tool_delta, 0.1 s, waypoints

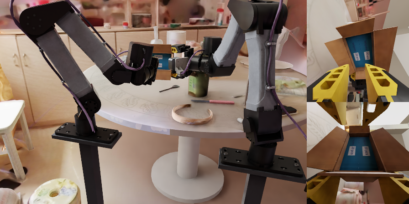R 68 245 962, -84 5 54, -4 -100 4, 73. L -5 253 900, 23 11 97, 20 -98 6, 29. Camera 430, 0 41 91, 100 0 0

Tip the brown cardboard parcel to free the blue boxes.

R492540500483498467462 L499542532488499485499
